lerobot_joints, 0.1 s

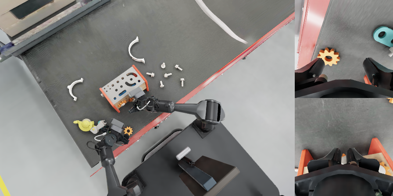R joints 42 102 -77 -11 49 53, 341 -34 94, 38 14 -92, 9 98 18, 9. L joints -9 89 -54 -20 49 64, 285 156 57, 13 -29 -95, 91 41 0, 71. Camera 165 47 1021, 18 -15 -97, -64 -77 1
{"right_j1.pos": 41.9, "right_j2.pos": 101.9, "right_j3.pos": -76.9, "right_j4.pos": -10.8, "right_j5.pos": 48.6, "right_j6.pos": 53.0, "right_grip.pos": 10, "left_j1.pos": -8.8, "left_j2.pos": 89.1, "left_j3.pos": -54.0, "left_j4.pos": -19.8, "left_j5.pos": 49.4, "left_j6.pos": 64.2, "left_grip.pos": 83}

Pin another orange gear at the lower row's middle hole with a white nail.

{"right_j1.pos": 43.1, "right_j2.pos": 100.8, "right_j3.pos": -73.9, "right_j4.pos": -16.6, "right_j5.pos": 43.2, "right_j6.pos": 58.0, "right_grip.pos": 8, "left_j1.pos": -8.8, "left_j2.pos": 89.1, "left_j3.pos": -54.0, "left_j4.pos": -19.8, "left_j5.pos": 49.4, "left_j6.pos": 64.2, "left_grip.pos": 83}
